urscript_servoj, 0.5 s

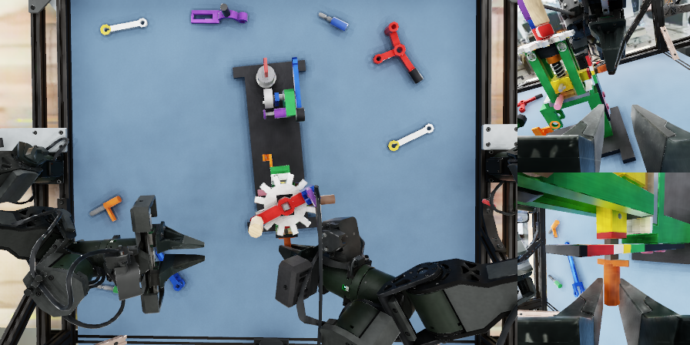R joints 28 101 70 -21 30 110, -138 -29 149, 18 71 -68, 6 -70 -72, 10. L joints -40 85 20 52 -41 9, -137 121 162, 3 -99 -14, -96 2 -28, 21. Camera 4 2 697, -2 3 -100, 0 -100 -3
servoj([0.4895, 1.7714, 1.2244, -0.3727, 0.5151, 1.9157]) # right
rq_move(222) # right
servoj([-0.6951, 1.4774, 0.3551, 0.9098, -0.7107, 0.1510]) # left
rq_move(188) # left

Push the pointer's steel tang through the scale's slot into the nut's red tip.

servoj([0.4795, 1.7639, 1.2144, -0.3643, 0.5080, 1.9062]) # right
rq_move(255) # right
rq_move(187) # left
